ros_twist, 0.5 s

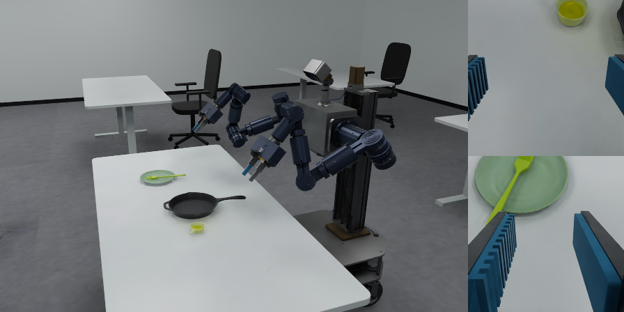R 596 -407 233, 73 0 -68, 0 -100 0, 27. L 591 274 233, 66 0 -75, 0 -100 0, 58. Base. Head 0 48. Camera 1212 1636 859, -36 -87 -34, -92 38 0

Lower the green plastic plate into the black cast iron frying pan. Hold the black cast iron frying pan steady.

right_twist: {linear: {x: 0.000, y: 0.000, z: 0.000}, angular: {x: 0.00, y: 0.00, z: 0.00}}
right_gripper: {position: 0.026}
left_twist: {linear: {x: 0.000, y: 0.000, z: 0.000}, angular: {x: 0.00, y: 0.00, z: 0.00}}
left_gripper: {position: 0.056}
cmd_vel: {linear: {x: 0.050, y: 0.004}, angular: {z: 0.000}}
head: {pan: 0.00, tilt: 0.00}
